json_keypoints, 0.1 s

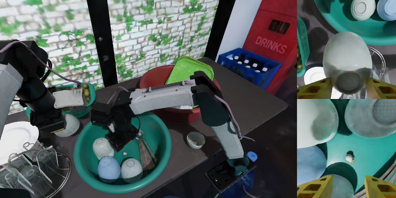R 273 39 84, 12 7 -99, 31 -95 -3, 35. L 322 207 284, 23 -7 -97, -97 8 -23, 38. Camera -87 117 651, 65 -36 -67, -48 -88 0
{"right": {"points": [258.9, 30.3, 202.9, 264.6, 65.0, 84.9, 281.9, 12.5, 83.2]}, "left": {"points": [294.3, 215.4, 400.7, 293.7, 209.3, 277.4, 349.6, 204.7, 290.9]}}

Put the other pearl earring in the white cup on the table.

{"right": {"points": [256.1, 32.5, 176.5, 259.8, 62.6, 57.1, 276.4, 8.8, 57.3]}, "left": {"points": [294.5, 215.3, 400.8, 312.0, 207.8, 281.9, 331.4, 206.2, 286.5]}}
